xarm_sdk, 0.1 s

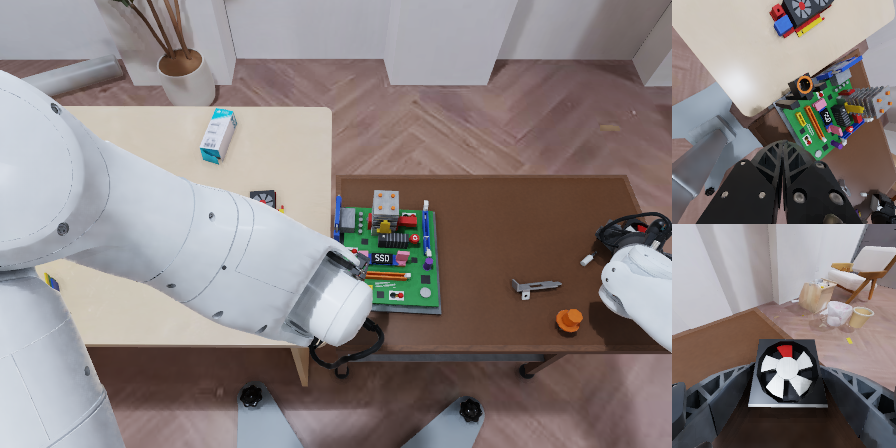R 554 -518 16, 67 -49 -57, -59 -81 0, 79. L 345 61 137, 33 -12 -94, 80 -48 35, 0. Camera 85 64 814, 51 3 -86, 5 -100 0
right.set_servo_cartesian([553.6, -518.4, 15.7, 179.6, -55.5, -35.8])
right.set_gripper_position(790)
left.set_servo_cartesian([345.1, 60.8, 137.2, 159.8, -3.5, 60.3])
left.set_gripper_position(0)

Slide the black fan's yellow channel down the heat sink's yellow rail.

right.set_servo_cartesian([555.5, -518.5, 14.8, 179.7, -55.5, -35.8])
right.set_gripper_position(395)
left.set_servo_cartesian([345.2, 60.8, 137.3, 159.8, -3.5, 60.3])
